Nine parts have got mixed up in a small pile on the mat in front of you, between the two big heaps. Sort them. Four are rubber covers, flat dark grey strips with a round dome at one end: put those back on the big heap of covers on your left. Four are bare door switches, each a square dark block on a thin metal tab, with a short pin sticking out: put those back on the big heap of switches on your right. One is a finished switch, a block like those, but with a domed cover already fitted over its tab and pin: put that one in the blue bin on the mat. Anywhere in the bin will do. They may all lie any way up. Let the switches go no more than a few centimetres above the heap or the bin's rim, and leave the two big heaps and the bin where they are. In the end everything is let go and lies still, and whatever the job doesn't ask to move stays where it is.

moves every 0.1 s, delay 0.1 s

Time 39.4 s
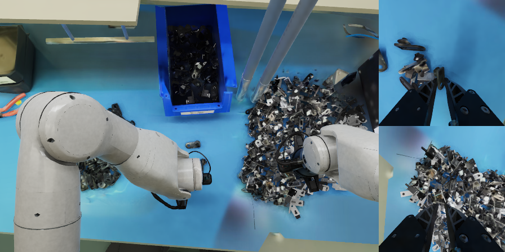C573 R576719286500600500481500598016e587588246 L493742276500600500507500400013e451612285

L499501503
L499500503
L499500503
L499497503
L499494503
L500486502
L500479499500500500495
L500475500500500500495
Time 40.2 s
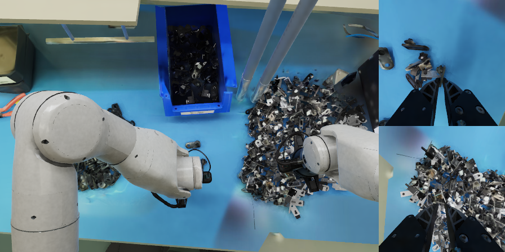C573 R576719286500600500481500598016e587588246 L493738277499600501507501400005e450609283

L498473501
L492474506
L485476511
L479483517
L476489519
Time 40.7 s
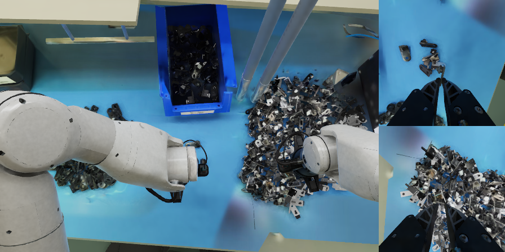C573 R576719286500600500481500598016e587588246 L489726281500600501507501400004e443599279

L478495517
L482498515
L489499509
L496499505
L499499502
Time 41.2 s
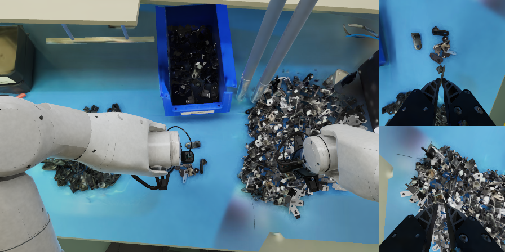C573 R576719286500600500481500598016e587588246 L481724287499600501507501400004e435597277

hold
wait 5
L495498501
L490496502
L478493505
L468490507
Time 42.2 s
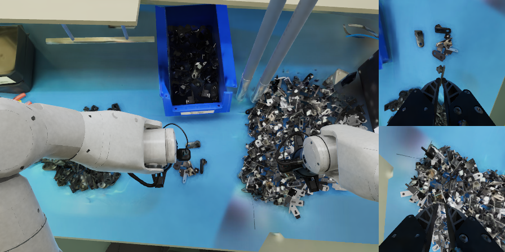C573 R576719286500600500481500598016e587588246 L478723289499600501507501400004e432596275

L457492510
L451494511
L446497513
L444499514
L444499515
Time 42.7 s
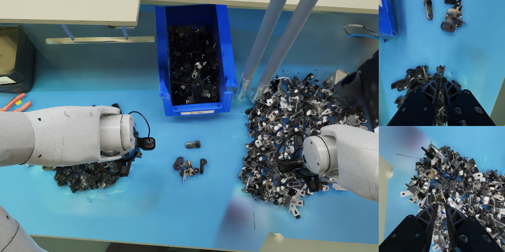C573 R576719286500600500481500598016e587588246 L457720295500600501506501400004e419591268

L445499515
L452500515
L458502513
L469507510
L478513507
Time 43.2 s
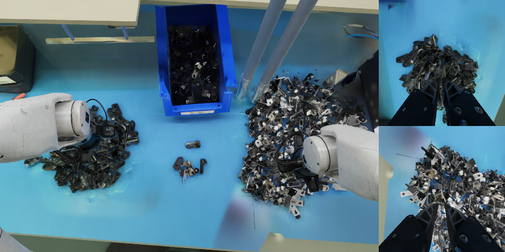C573 R576719286500600500481500598016e587588246 L430720303500600501506501400004e410591262

L489517503
L496518501
L500513500
L501508501
L501503502500500499516
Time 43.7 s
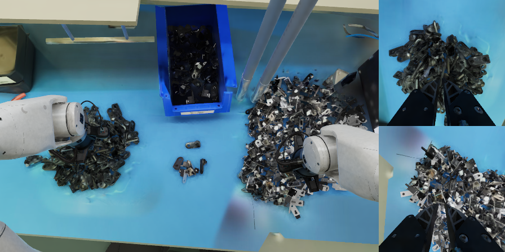C573 R576719286500600500481500598016e587588246 L426727304499600500507500400004e409595265

L500501501500500500516
L500501501500500500512
hold
hold
hold
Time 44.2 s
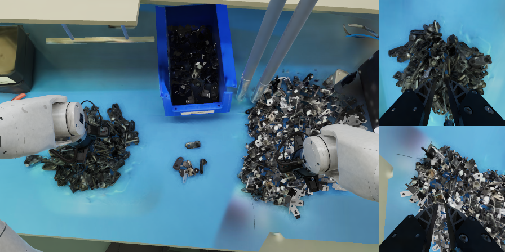C573 R576719286500600500481500598016e587588246 L426728304500600500507500400018e409596265

R494500500500502500500 L501494501
R489500500500505500500 L500488500
R476501501500511500500 L500481500
R466501501500516500500 L500478498
R452501500500521500500 L500485499
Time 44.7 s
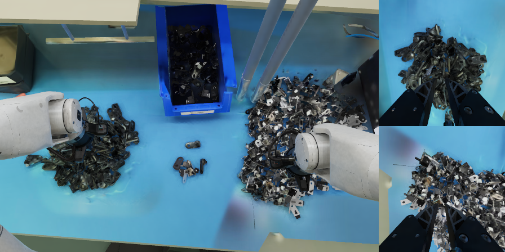C573 R570719286501600500494500600016e586589248 L426722305500600501507501400018e409593263

R445501500500525500500 L500493499
R436502499500527501500 L500498498
R432503499500529501500 L500499498
R429506499499530501500 L500500498
R429508500500531501500
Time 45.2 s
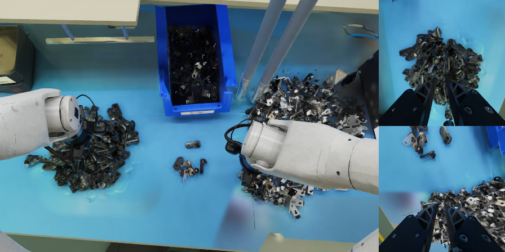C573 R541720287501600500545499590016e580595259 L426719305500600501507501400018e409591261

R431510500500531500500e446509532
R433511500500531500500e439508528
R442511502500527499500e447510521
R452511502500521500500
R467508502501514500500
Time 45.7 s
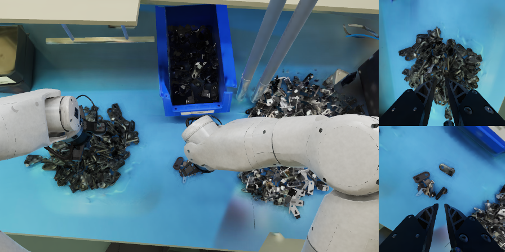C573 R510724288501600500583500555016e559600272 L426719305500600501507501400018e410591261

R477506501500510500500
R488503502500505500500
R496501502e503507503
Re506505502
hold
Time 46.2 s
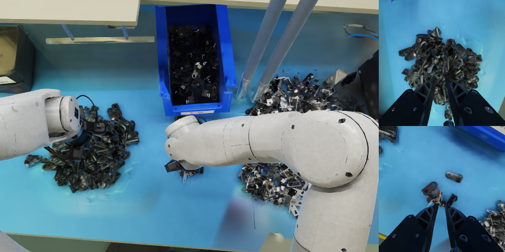C573 R502726289501600500589499545016e552604275 L426719304500600501507501400018e410591261

hold
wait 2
R499501502
R498501504
R497505505
R496509506e505516506
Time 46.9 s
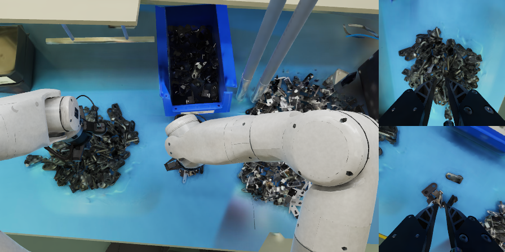C573 R502727290501600500590499545016e553606276 L426719304500600501507501400018e410591261

R497513503e506520507
R498516500
R499516499
R500517499
R500514499
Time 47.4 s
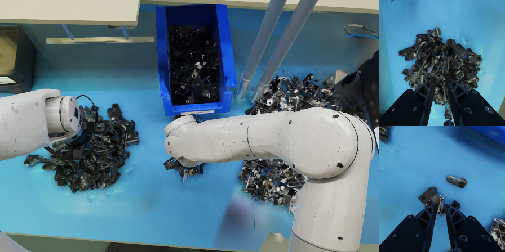C573 R501733291501600500589499545016e553613278 L426719304500600501507501400018e410591261

R501511499
R500506500
R500503500
R499501500500500500493
R500501500500500500493
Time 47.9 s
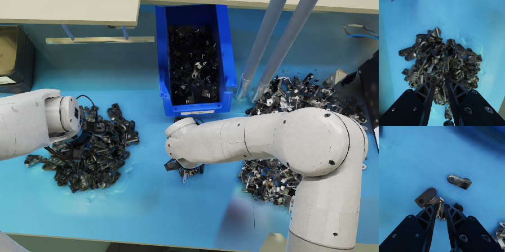C573 R501737291501600500589499545014e552616279 L426719304500600501507501400018e410591261

R500501500500500500491
R500501500500500500493
R500501500500500500495
R499500499500500501495
R498500499
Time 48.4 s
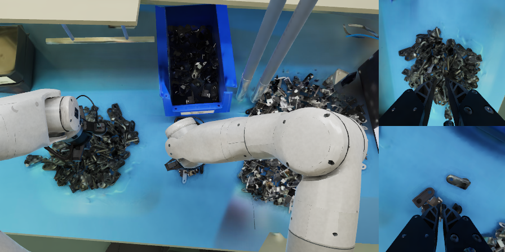C573 R502737292501600500589499545003e552616279 L426719304500600501507501400018e410591261

hold
R499496499
R499492499
R500482500
R501474501
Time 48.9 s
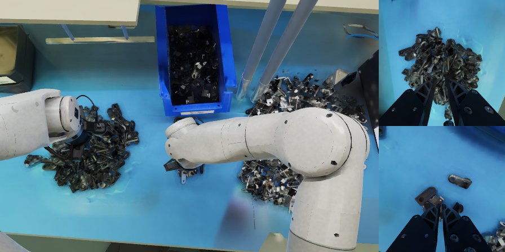C573 R501735291500600500590500545003e553614279 L426719304500600501507501400018e410591261

R501468501
R502466500
R507467493
R511470485e524485489
R514478478e526491491
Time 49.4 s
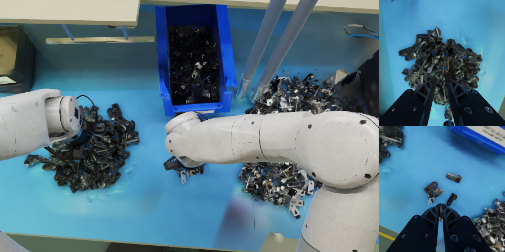C573 R502720288500600500590500544003e558604274 L426719304500600501507501400018e410591261

R513485474
R513492478
R511497483
R507499491
R504499497e506504500
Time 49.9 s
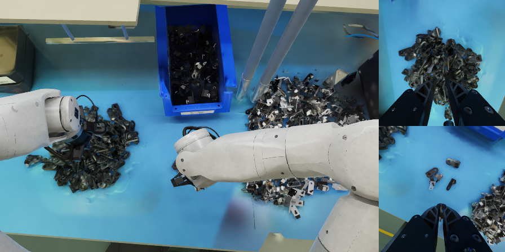C573 R507715278500600500589501545003e566601270 L426719304500600500507501400018e410591261

R502499502e505505501
hold
hold
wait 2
R501498502
R500496502
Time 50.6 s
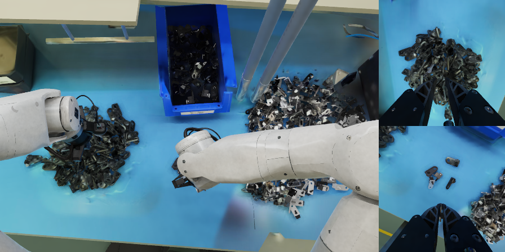C573 R508715277500600500589500545003e568602270 L426719304500600500507501400018e410591261

R499492511502502500497
R498489519504503500497
R497487531506504501497e507503499
R496486538507506501497e508505500
R495489545509507502497
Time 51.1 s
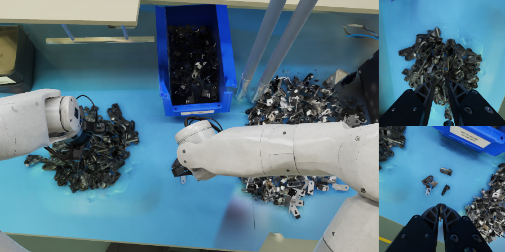C573 R508711287500600506591497541003e569601270 L426719304500600500507501400018e410591261

R494491550510508503497
R495495556510509503497
R494498560511509503497
R495500560511509504497e497519510
R495501559511509504497e497522511
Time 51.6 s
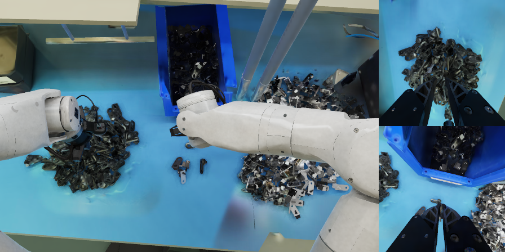C573 R506707315498597525596495527003e568604272 L426719304500600500507501400018e410591261

R495501556510509504497
R495501554509508504497
R496501547508506504497
R496501542508506504497
R497504531506505503497
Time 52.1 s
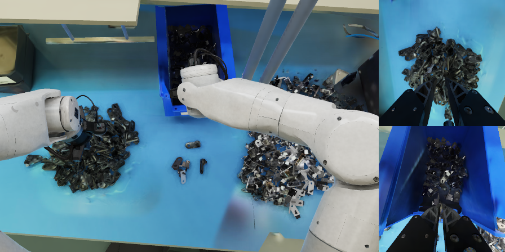C573 R505707342497591542599498513003e564612276 L426719304500600500507501400018e410591261

R498507523504503502497
R499513513
R500518506
R500516501
R500510500
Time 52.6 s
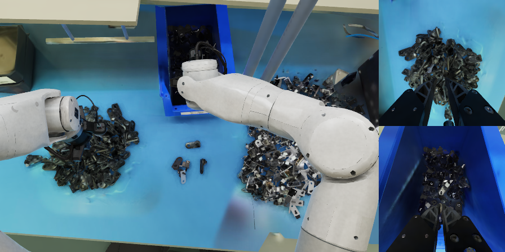C573 R505712350496588547600499509003e561617278 L426719304500600500507501400018e410591261

R499505500500501500516e493495500
R499503500500501500516e493493500
R501499501501500500512
R501499501
hold
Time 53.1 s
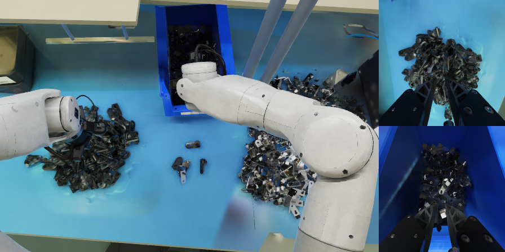C573 R505714350496588547600500508017e559616279 L426719304500600500507501400018e410591261

hold
R500498500
R500495500
R500492495
R500490489
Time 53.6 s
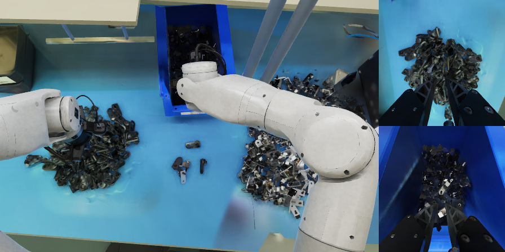C573 R505712350497588547600499508017e560615278 L426719304500600500507501400018e410591261

R498493477
R498496467
R497499454
R497499448
R497500441
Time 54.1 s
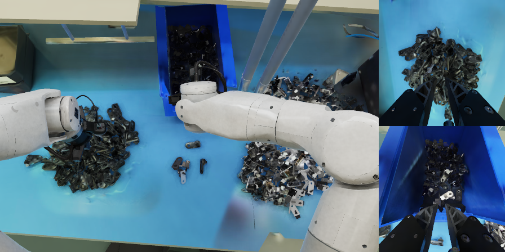C573 R504710335497588548600499507017e565611275 L426719304500600500507501400018e410591261

R497500439
R502500440498496499500e515499495
R507499442497494497500e517500495
R519500449496490495500 L502500500
R528500455494485493500 L504500499500499500500
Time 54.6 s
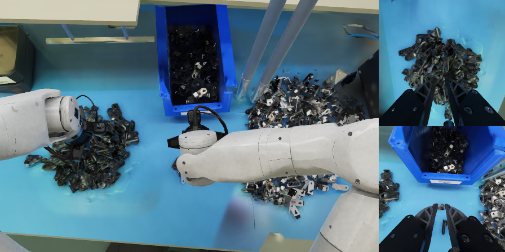C573 R505710306497589545599497514017e572607271 L426719304500600500507500400018e410591261

R544500469492480490500 L514500498500494500500
R552500479491476489500 L524500496500490500500
R561499489490473489500 L538500493500486500500
R564499495489471489500 L546501491500483500500
R567499498489471490500 L557501489500480500500
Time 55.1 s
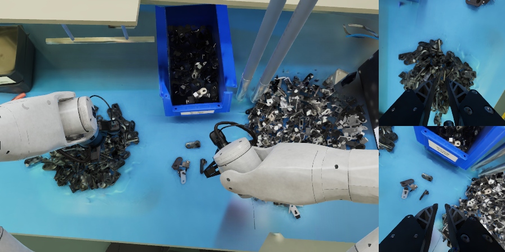C573 R525710293497595530584487552017e588602259 L435719303499600501523501403018e411591262

R568499499489471492500 L562501488500476500500
R564499499489473494500e520494465 L568503487500475499500
R565500498488472494500e501475475 L568506487500474499500
R550499498491481494500e492473485 L543505491499485500500
R549498497492483494500e490475490 L544507493500484501500
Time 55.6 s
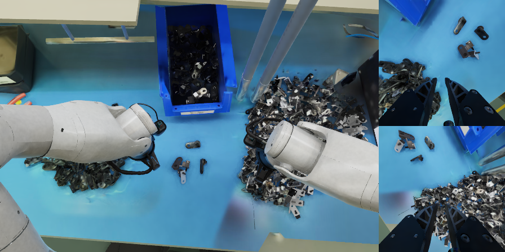C573 R554711291497599510545493589018e601601241 L469720295500600500564500423018e425596273

R543498500494483496500 L559510493501475500500
R530499500495488498500 L566513490500476500500
R519499500497494499500 L560515493500477500500
R508499501 L552514495501481500500
R503500501 L545513494501483499500e484573526
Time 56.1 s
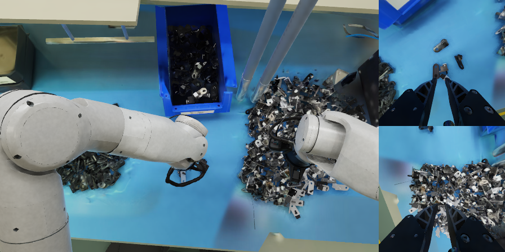C573 R570710289500600500524500597018e598594239 L497726290499600501589502455018e446603281

L533511494499486498500
L523507495499491499500
L511503500500496499500
L504501500
hold
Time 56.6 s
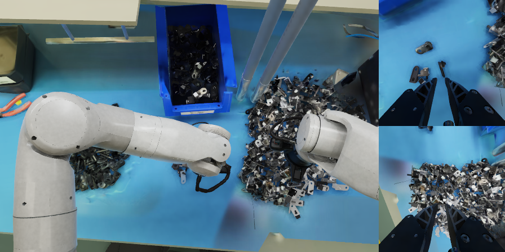C573 R570710290500600500524500597018e598594238 L509730287500600501596501471018e444624288

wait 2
L501500503
L502501504
L502505506
L502508506
L500513504
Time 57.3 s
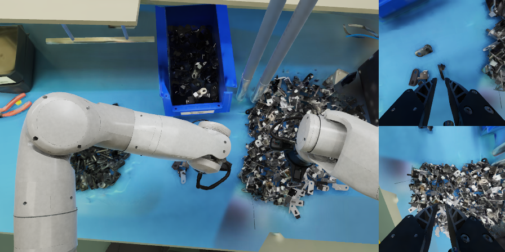C573 R570710290500600500524500597018e598594238 L510731289501600501596500471018e444625288

L500515502
L499517500
L499517499
L499516499
L500514500
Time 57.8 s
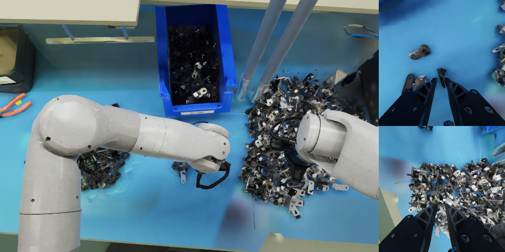C573 R570710290500600500524500597018e598594238 L510738290501600501596500471018e446629288

L500509500
L499505500
L499503500500500501493
L499502500500500501493e506496500
L499501500500500501490e505495500
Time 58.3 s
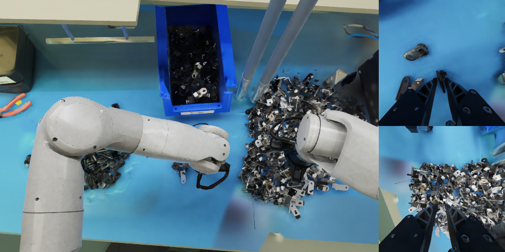C573 R570710290500600500524500597018e598594238 L510742289500600500596500471014e447631288

L499500502500500500492
L500500501500500500494
hold
hold
L499497501
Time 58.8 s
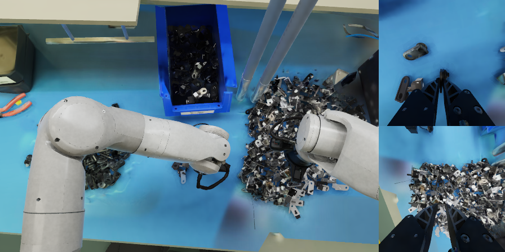C573 R570710290500600500524500597018e598594238 L510742289500600500596500471003e448631288

L499493501
L500485500
L501479498
L500475498500501500498
L498473497500503500498
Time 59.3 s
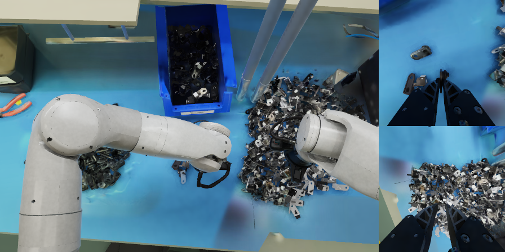C573 R570710290500600500524500597018e598594238 L509736290500600501596501471003e446626288

L489474495500512500498
L481477492500519500498
L471484488499527500498
L464489485499534500498
L461495483499536500498
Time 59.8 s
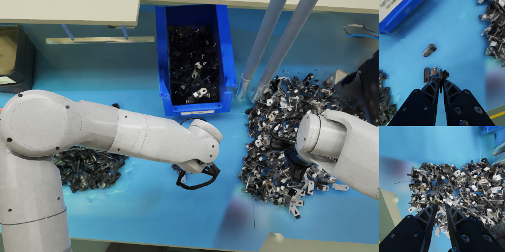C573 R570710290500600500524500597018e598594238 L502725288500600501585501447003e438617286

L462498482499535501498
L467500483499529501498e476488489
L473500486499524500498e482486489
L482499491499515501498
L491500494499506501498
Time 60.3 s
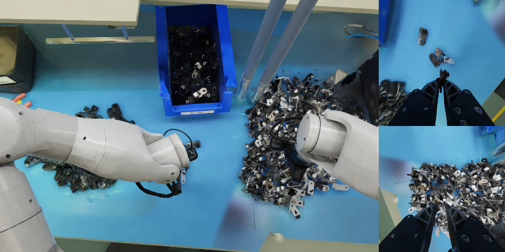C573 R570710290500600500524500597018e598594238 L484724283500600501540501408003e423612281

L498500497
L499500498e504492499
L500500498e505492499
hold
hold
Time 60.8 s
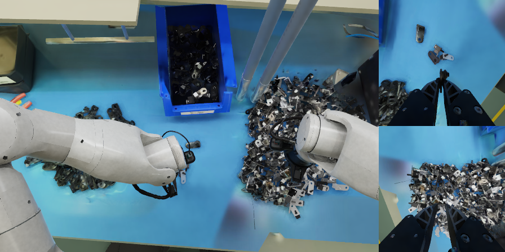C573 R570710290500600500524500597018e598594238 L482724282499600501537501407003e422610280

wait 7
L495498503
L490495506
L480492513
L472490518e483482483
L462492525e481480480
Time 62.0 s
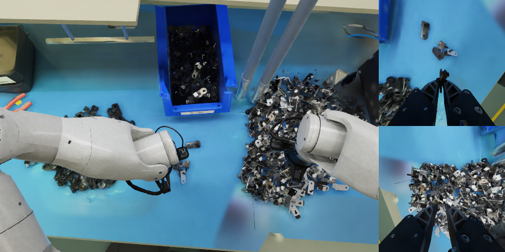C573 R570710290500600500524500597018e598594238 L477722285500600500536500407003e417609277

L455493532
L449496535
L448498536e485488482
L446499537e496483486
L445498539
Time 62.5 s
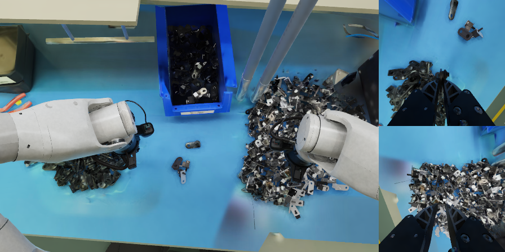C573 R570710290500600500524500597018e598594238 L457720299500600499536499407003e407603268

L450499535
L454499532
L463502526
L470506521
L482514512
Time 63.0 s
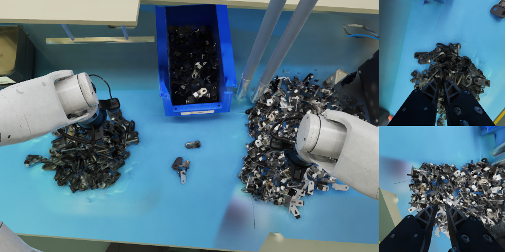C573 R570710290500600500524500597018e598594238 L434720315500600500536501407003e405601266

L489518507
L495518503
L497515502
L500509502
L500503502
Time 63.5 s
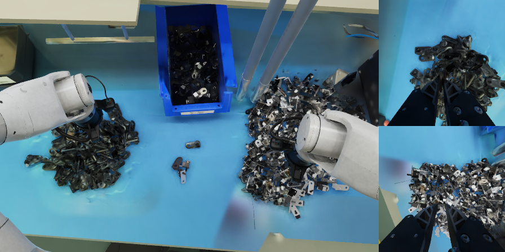C573 R570710290500600500524500597018e598594238 L429728318499600500537500407003e405606269

L500500503501500500516
L499501502500500500516
L500500502500500500511
hold
hold
